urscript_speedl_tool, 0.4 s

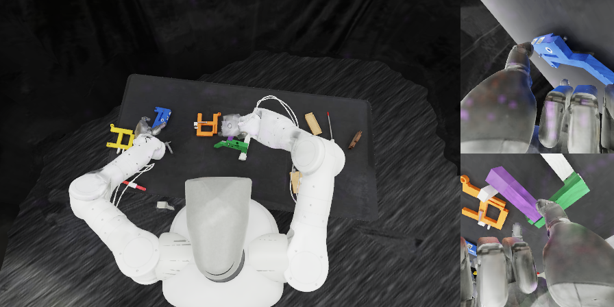R -1 1165 452, 3 96 26, 96 4 -27, 39, tips -48 -72 200, -45 -120 200, -24 -78 98, -3 -82 92, 18 -87 80. L -353 1236 529, 33 77 54, -93 19 30, 71, tips -54 54 200, -54 137 200, -25 75 101, -5 78 96, 15 80 86. Camera 1288, -1 96 30, 100 1 0

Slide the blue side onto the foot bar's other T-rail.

speedl(in_tool([0.000, 0.000, 0.000, 0.00, 0.00, 0.00]), a=5) # right
rq_move(142) # right
set_thumb([0.000, 0.000, 0.000]) # right
set_index([0.000, 0.000, 0.000]) # right
set_middle([0.000, 0.000, 0.000]) # right
set_ring([0.000, 0.000, 0.000]) # right
set_little([0.000, 0.000, 0.000]) # right
speedl(in_tool([0.004, 0.001, 0.020, 0.00, 0.00, 0.00]), a=5) # left
rq_move(57) # left
set_thumb([0.000, 0.000, 0.000]) # left
set_index([0.000, 0.000, 0.000]) # left
set_middle([0.000, 0.000, 0.000]) # left
set_ring([0.000, 0.000, 0.000]) # left
set_little([0.000, 0.000, 0.000]) # left
